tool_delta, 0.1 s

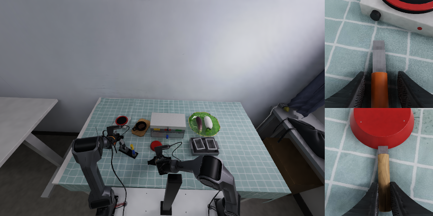R -5 853 364, -10 84 53, 98 0 19, 13. L -332 853 530, -11 73 68, 99 0 16, 36. Camera 865, 2 71 70, 100 -2 0

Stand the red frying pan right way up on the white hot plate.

R514503472500500501487 L527500468500500499501
